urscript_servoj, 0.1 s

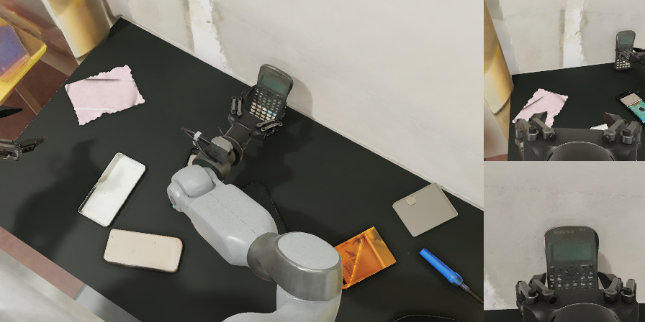R joints -9 74 -79 70 74 32 64, 656 -15 99, 98 0 -21, -1 -100 -2, 83. L joints 117 -70 -71 -136 -24 34 32, 291 321 224, 77 -24 -59, -26 -96 4, 89. Camera 139 -261 1117, 32 20 -93, 53 -85 0
servoj([-0.1491, 1.2989, -1.3769, 1.2147, 1.2867, 0.5651, 1.1242]) # right
rq_move(17) # right
servoj([2.0410, -1.2196, -1.2399, -2.3748, -0.4233, 0.5925, 0.5546]) # left
rq_move(0) # left

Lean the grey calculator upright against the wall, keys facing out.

servoj([-0.1513, 1.2974, -1.3726, 1.2110, 1.2842, 0.5647, 1.1228]) # right
rq_move(78) # right
